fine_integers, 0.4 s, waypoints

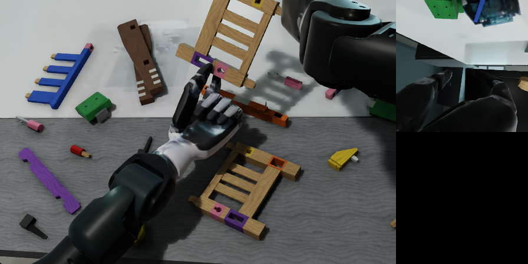R 557 -179 209, 67 -50 -56, 52 84 -13, 30, tips 3 88 173, 5 141 185, -7 91 119, -28 92 121, -46 95 119. L 529 0 149, 64 -19 75, 69 -28 -66, 18, tips 14 106 163, 16 150 169, 22 103 108, 41 105 108, 58 110 105. Camera -27 -184 720, 58 25 -77, 16 -97 -19
55660,-17892,20884,5240,21353,-4559,3040,288,8755,17317,477,14098,18541,-735,9056,11910,-2751,9233,12148,-4588,9497,11928,52870,2,14870,-5344,6617,-18303,1818,1377,10645,16302,1605,15021,16946,2173,10277,10793,4125,10536,10843,5792,10992,10464

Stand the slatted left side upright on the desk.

55660,-17892,20884,5249,21325,-4580,3493,289,8832,17297,478,14069,18537,-735,9057,11908,-2752,9233,12148,-4588,9497,11928,53957,3082,16474,-427,7629,-15919,0,1378,10635,16305,1604,14996,16941,2173,10276,10793,4125,10536,10842,5792,10992,10464
